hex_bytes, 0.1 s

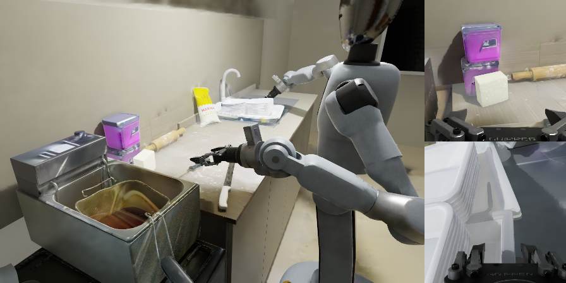R 306 509 1874, -70 71 10, 39 26 88, 48. L -39 392 857, -73 27 62, 65 3 76, 102. Camera 685, 0 37 93, 100 0 0

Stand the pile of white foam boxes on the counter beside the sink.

8017F07F87E48147FC99C800800800800800800000
